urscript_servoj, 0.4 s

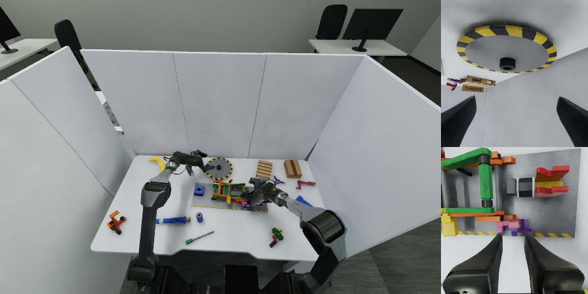R joints 31 105 -62 -1 35 33, 334 -115 84, 25 15 -96, -3 -99 -16, 26. L joints -2 139 -112 -65 50 -85, 572 128 97, 41 -71 -57, 86 51 -3, 99. Camera -95 19 944, 68 4 -73, 5 -100 0
servoj([0.5359, 1.8358, -1.0784, -0.0160, 0.6168, 0.5829]) # right
rq_move(189) # right
servoj([-0.0390, 2.4337, -1.9540, -1.1355, 0.8799, -1.4921]) # left
rq_move(1) # left

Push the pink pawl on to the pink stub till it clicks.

servoj([0.5296, 1.9059, -1.0872, -0.0158, 0.5513, 0.5780]) # right
rq_move(188) # right
rq_move(0) # left
